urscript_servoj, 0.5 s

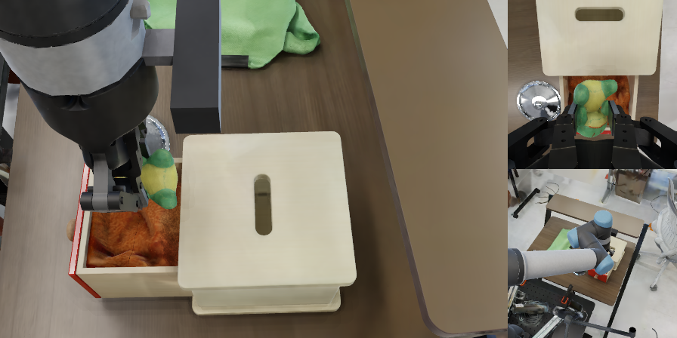R joints -214 -69 105 -125 -91 -32, 544 -217 159, -1 -2 -100, -5 -100 2, 31. Camera 628 -414 541, 3 45 -89, 100 -7 0
servoj([-3.7432, -1.2125, 1.8246, -2.1884, -1.5916, -0.5531])
rq_move(163)

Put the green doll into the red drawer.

servoj([-3.7750, -1.2189, 1.8327, -2.1806, -1.5669, -0.5839])
rq_move(255)
